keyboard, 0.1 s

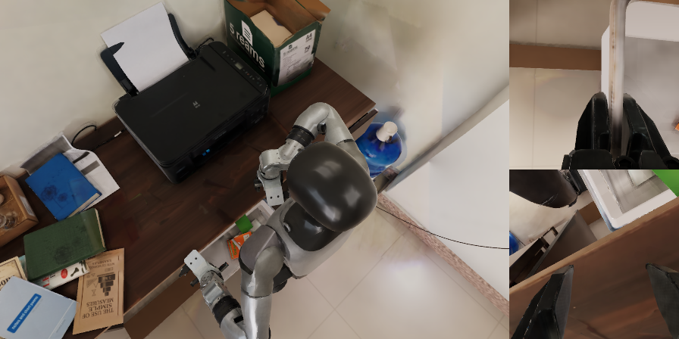R 44 832 322, 1 100 -2, -98 1 -19, 56. L -149 965 97, -22 89 40, 73 -12 67, 7. Camera 896, 0 91 42, 100 0 0

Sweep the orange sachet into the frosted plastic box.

L> a4 s3 x7
